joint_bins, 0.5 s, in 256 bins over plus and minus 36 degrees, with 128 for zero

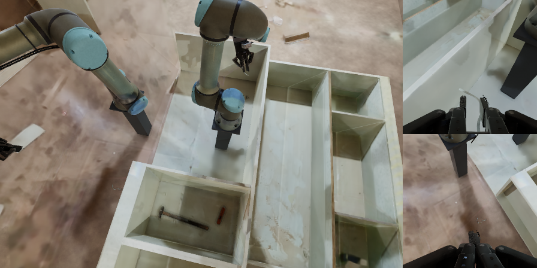R joints 55 -82 78 -71 -92 -4, 465 -477 790, -23 13 -97, 50 87 0, 0. L joints 261 -80 124 -106 -118 -37, -325 352 511, 50 39 -77, 59 -81 -2, 21. Camera 574 270 1586, -37 -8 -93, -21 98 0

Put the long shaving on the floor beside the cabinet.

128 128 128 128 128 128 0 213 162 131 102 149 165 1
